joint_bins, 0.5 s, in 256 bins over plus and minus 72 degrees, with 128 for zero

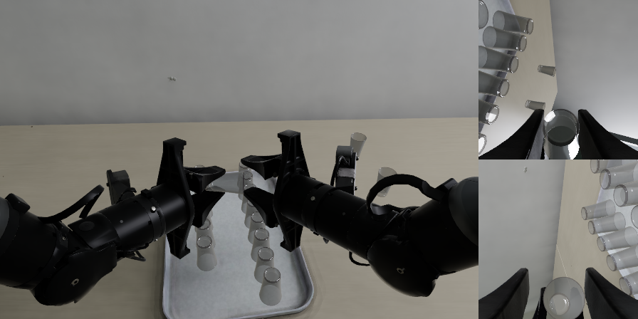R joints 32 108 -32 -10 -54 103, 353 -37 150, 72 65 -24, -28 -5 -96, 44. L joints -40 106 -34 0 -54 -98, 349 21 146, 75 -61 -24, 27 -5 96, 26. Camera 6 -21 462, 78 1 -63, 0 -100 -2

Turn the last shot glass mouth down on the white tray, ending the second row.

105 120 127 100 141 129 115 125 117 137 123 136 147 55
